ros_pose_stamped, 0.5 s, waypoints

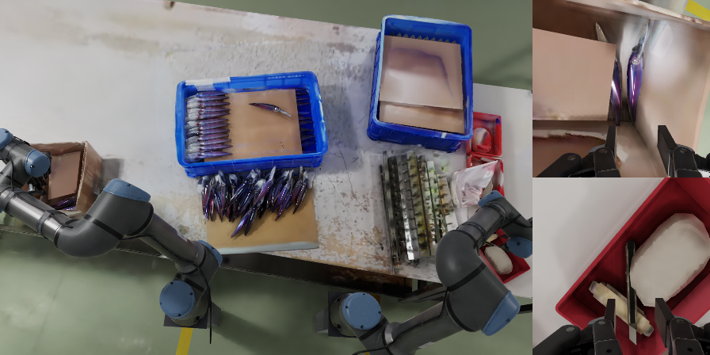R 293 -883 92, 0 1 -100, -95 31 0, 35. L 372 866 195, -16 0 -99, -94 -31 15, 37. Camera -122 2 1629, 38 2 -93, 6 -100 0
right_pose: {position: {x: 0.2926, y: -0.8826, z: 0.0918}, orientation: {x: -0.586, y: 0.810, z: 0.002, w: 0.002}}
right_gripper: {position: 0.0354}
left_pose: {position: {x: 0.3719, y: 0.8656, z: 0.1954}, orientation: {x: 0.806, y: -0.587, z: -0.065, w: 0.046}}
left_gripper: {position: 0.0373}

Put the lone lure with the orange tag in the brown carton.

right_pose: {position: {x: 0.2924, y: -0.8834, z: 0.0923}, orientation: {x: -0.585, y: 0.811, z: 0.000, w: 0.002}}
right_gripper: {position: 0.0351}
left_pose: {position: {x: 0.4004, y: 0.8562, z: 0.2248}, orientation: {x: 0.806, y: -0.586, z: -0.069, w: 0.047}}
left_gripper: {position: 0.0374}
